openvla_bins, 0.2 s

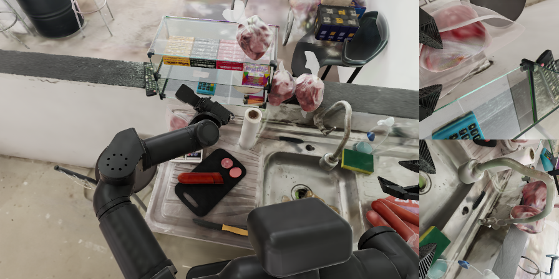R 552 93 792, -40 -29 87, 86 -45 25, 95. L -51 -101 995, -28 -7 96, 55 -83 10, 54. Camera 977, 0 -50 -86

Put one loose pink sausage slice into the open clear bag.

128 128 128 128 128 128 255 126 119 107 127 128 128 145
